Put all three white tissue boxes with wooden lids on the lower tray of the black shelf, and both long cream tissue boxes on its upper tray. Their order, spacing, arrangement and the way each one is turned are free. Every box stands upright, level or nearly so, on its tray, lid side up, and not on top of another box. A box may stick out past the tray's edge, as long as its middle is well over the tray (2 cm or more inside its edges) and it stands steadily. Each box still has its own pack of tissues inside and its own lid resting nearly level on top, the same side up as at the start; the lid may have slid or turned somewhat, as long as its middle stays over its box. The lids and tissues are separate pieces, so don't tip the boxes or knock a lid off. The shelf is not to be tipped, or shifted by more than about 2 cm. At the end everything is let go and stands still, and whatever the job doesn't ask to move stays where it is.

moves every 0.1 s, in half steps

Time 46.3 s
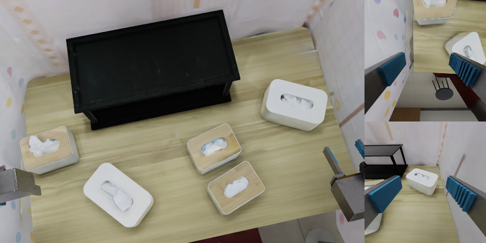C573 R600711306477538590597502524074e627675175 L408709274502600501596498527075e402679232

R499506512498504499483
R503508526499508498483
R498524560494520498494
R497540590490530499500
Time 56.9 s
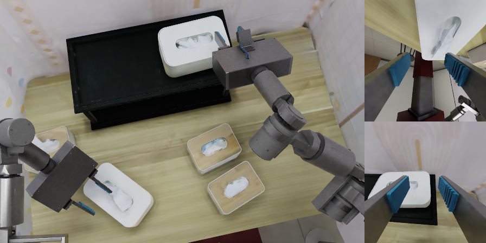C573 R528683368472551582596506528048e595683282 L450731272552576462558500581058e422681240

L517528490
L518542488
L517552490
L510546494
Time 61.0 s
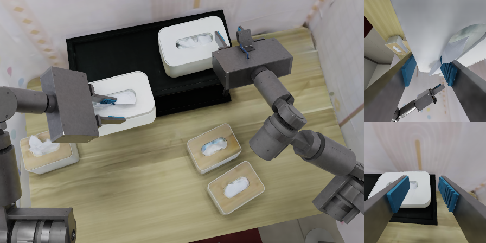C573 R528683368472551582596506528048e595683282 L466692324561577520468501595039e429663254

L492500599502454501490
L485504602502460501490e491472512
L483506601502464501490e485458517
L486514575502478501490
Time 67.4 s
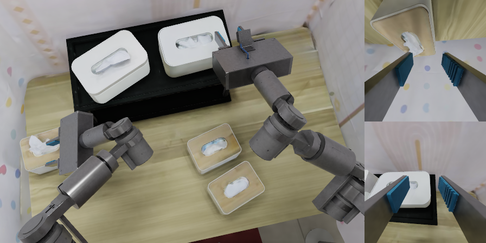C573 R528683368472551582596506528048e595683282 L412733303427568494509500400049e438667254

L480526497
L478540498
L478550498
L488544497e522520487
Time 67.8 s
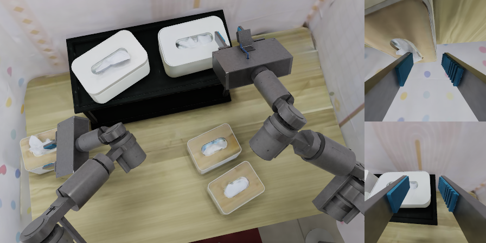C573 R528683368472551582596506528048e595683282 L407742303427568494509500400049e439668253

L498532499e530514489
L502520501
L502510501
L502502501501500498460
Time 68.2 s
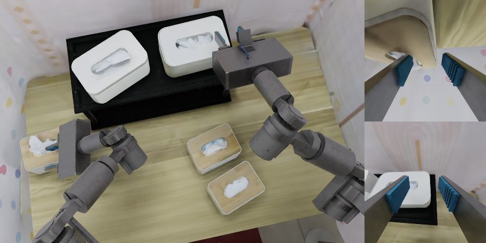C573 R528683368472550582596506528048e595683282 L407745303427568494509500400040e443670252

L500500500501500498460
L500502500500502500470
L500500500500500500470
L501500498500500500470
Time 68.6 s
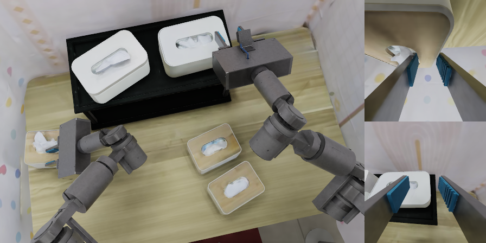C573 R528683368472550582596506528048e595683282 L408745303427568495508501400031e442670251

L500490500
L496478499e489510493
L496470501
L496468501
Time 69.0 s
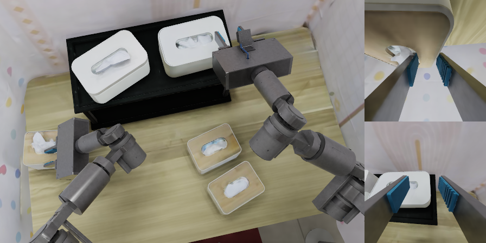C573 R528683368472550582596506528048e595683282 L408742302428569494508500400031e439672250

L498482499
L498496499
hold
hold
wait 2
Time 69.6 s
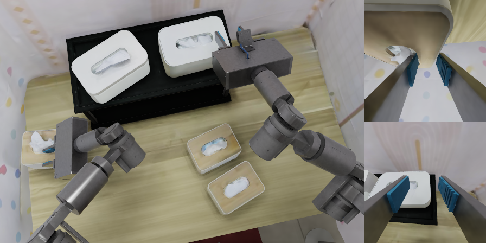C573 R528683368472550582596506528048e595683282 L407740302428569494508500400031e438673250

hold
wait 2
L507498498
L514498495
L549496486500512500490
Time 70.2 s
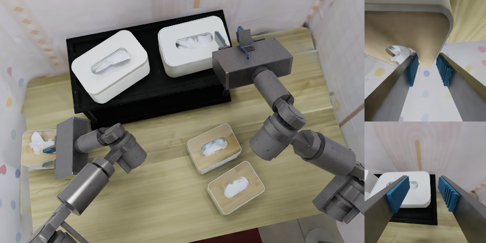C573 R528683368472550582596506528048e595683282 L410739301428569495507500400031e439674248

L587494478500524500490
L602498482498534499490
L609496494498542499490e541546457
L605496511500546500490e540538459
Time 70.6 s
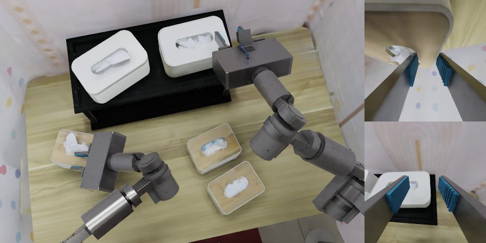C573 R528683368472550582596506528048e595683282 L432738300429569515478499402031e444683241

L598498522502548501490
L591500533500550500490
L585504539500550500490
L578506550502552501490
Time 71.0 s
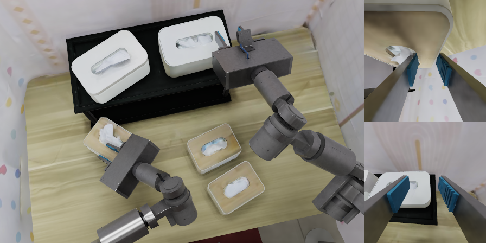C573 R528683368472550582596506528048e595683282 L451738308440568541443499418031e448688236

L573508553500552500490
L569508560501550498490
L566506570501550498490
L558502578500548500490
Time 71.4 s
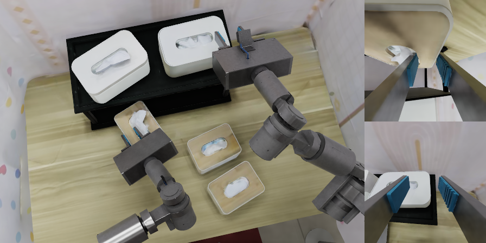C573 R528683368472550582596506528048e595683282 L466740322461569561416500446031e447689234

L551500586500546500490e494488515
L545500593500542500490e501482519
L539500595502538499490
L521496582502526499490
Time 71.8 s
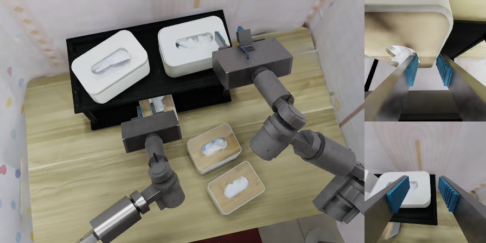C573 R528683368472550582596506528048e595683282 L475740342482569570403500475031e447684240

L505496568500514500490
L501506544500506500490e525478515
L498514522e527492501
L500514506
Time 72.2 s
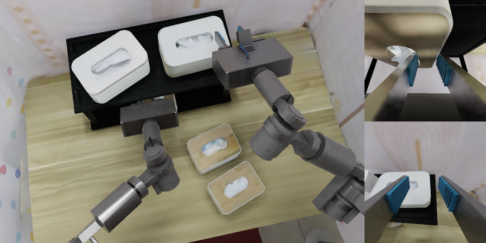C573 R528683368472550582596506528048e595683282 L475742350484569571402500479031e450679243

L502508501
L500504500500500500514
L500500500500500500511
hold
